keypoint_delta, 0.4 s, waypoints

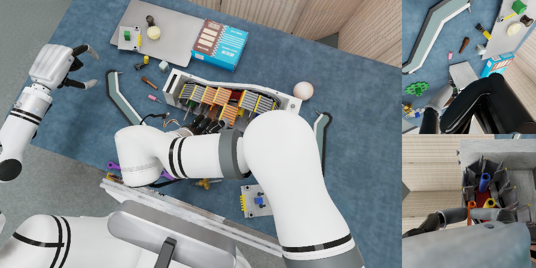R 77 578 184, 86 0 51, 0 100 1, 1, tips 4 103 110, -7 110 141, -14 81 85, -30 80 74, -46 82 66. L -285 562 321, 68 69 24, 15 -44 88, 52, tips 10 88 131, 27 134 147, 22 86 74, 40 82 70, 57 84 62. Camera 751, 1 97 25, 100 -1 0

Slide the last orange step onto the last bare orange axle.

R502499503499504501499495501t500500500i500500500l500500500 L500500500501498505499503496t500501499i500500500l500500500
